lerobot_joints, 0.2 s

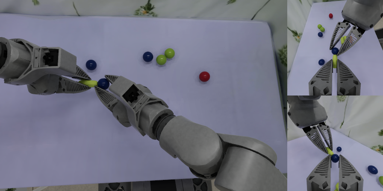R joints -36 -15 -48 -101 46 -60 -13, 593 181 80, 53 57 -62, 73 -68 0, 33. L joints -29 47 125 -66 -44 -1 -61, 597 234 80, 5 -41 -91, -100 2 -7, 16. Camera 440 103 622, 21 -6 -98, -3 -100 5
{"right_j1.pos": -35.5, "right_j2.pos": -14.6, "right_j3.pos": -47.5, "right_j4.pos": -100.9, "right_j5.pos": 45.8, "right_j6.pos": -60.1, "right_j7.pos": -13.2, "right_grip.pos": 27, "left_j1.pos": -28.9, "left_j2.pos": 47.3, "left_j3.pos": 124.7, "left_j4.pos": -65.5, "left_j5.pos": -43.6, "left_j6.pos": -0.9, "left_j7.pos": -61.3, "left_grip.pos": 13}

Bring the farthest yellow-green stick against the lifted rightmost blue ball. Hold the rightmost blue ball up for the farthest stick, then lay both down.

{"right_j1.pos": -35.6, "right_j2.pos": -14.9, "right_j3.pos": -48.1, "right_j4.pos": -100.5, "right_j5.pos": 45.7, "right_j6.pos": -58.9, "right_j7.pos": -12.9, "right_grip.pos": 21, "left_j1.pos": -28.4, "left_j2.pos": 47.0, "left_j3.pos": 124.7, "left_j4.pos": -65.1, "left_j5.pos": -43.7, "left_j6.pos": -1.2, "left_j7.pos": -61.1, "left_grip.pos": 7}
